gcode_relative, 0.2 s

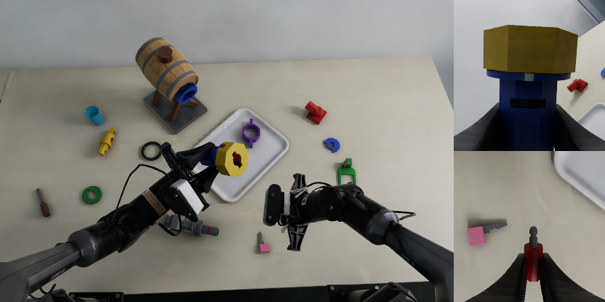R 205 -133 97, 15 34 -93, 98 -17 10, 13. L 281 18 262, 65 -76 -1, -47 -39 -79, 41. Camera 2 -4 857, 44 -1 -90, -3 -100 0

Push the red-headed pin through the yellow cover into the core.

T1 G91 G1 X-2.2 Y12.0 Z17.7 A5.7 B-0.5 C-4.9 S0.0
T2 G91 G1 X0.0 Y0.0 Z0.0 A0.0 B0.0 C0.0 S28.0
